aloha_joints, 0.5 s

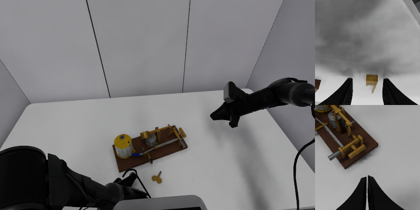R joints -15 110 -71 53 62 -112, 398 -244 153, 26 68 -69, 93 -36 0, 0. L joints -69 116 -47 49 55 25, 211 135 20, 46 45 -77, -72 69 -3, 34. Camera -36 -13 635, 73 -4 -69, -7 -100 -1
[-1.199, 2.031, -0.822, 0.858, 0.959, 0.441, 0.34, -0.264, 1.920, -1.235, 0.922, 1.086, -1.952, 0.00]

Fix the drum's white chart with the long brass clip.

[-1.197, 2.049, -0.818, 0.859, 0.958, 0.441, 0.00, -0.264, 1.920, -1.235, 0.922, 1.086, -1.952, 0.00]
